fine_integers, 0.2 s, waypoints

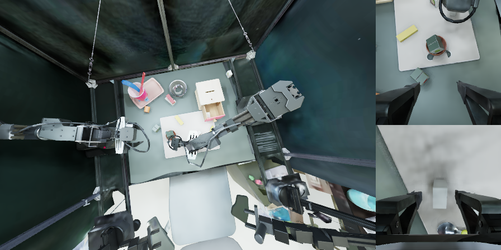R -143 -25 43, -1 1 -100, 95 -30 -1, 49. L -43 224 185, -8 -50 -86, -98 17 0, 53. Camera -122 3 715, 16 -3 -99, -20 -98 0
-14304,-2487,4318,-25196,-18480,31,4865,-4269,22434,18474,17316,-20651,4779,5303

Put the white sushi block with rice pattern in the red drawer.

-14252,-2889,3649,-25312,-18588,159,4904,-4267,22440,18463,17324,-20654,4779,5260
